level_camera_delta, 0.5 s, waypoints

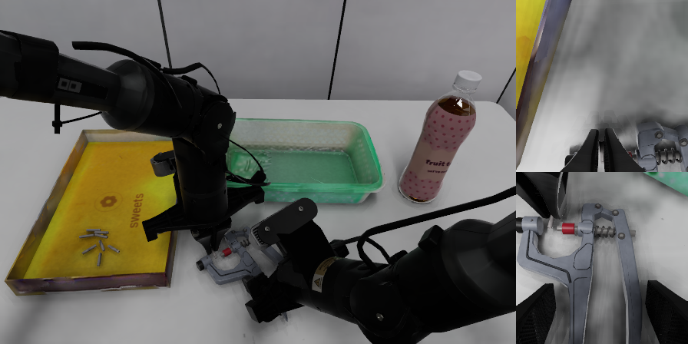R 23 423 257, -44 70 56, 79 1 62, 67. L -66 425 303, -1 100 -2, 90 2 44, 3. Camera 445, 1 68 73, 100 -1 0

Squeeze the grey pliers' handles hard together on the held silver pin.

R503506496498499498501 L500500500500500500497
